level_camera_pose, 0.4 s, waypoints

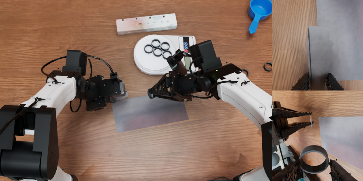R 45 786 269, -81 59 -3, 59 81 0, 31. L -93 859 278, 54 84 9, 13 3 -99, 17. Camera 901, -1 94 33, 100 1 0
R511697317419559497559581500031 L477715320554584509513503401017

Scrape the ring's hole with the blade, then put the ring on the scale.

R511697317419559497559581500000 L494710317570571502503500400000
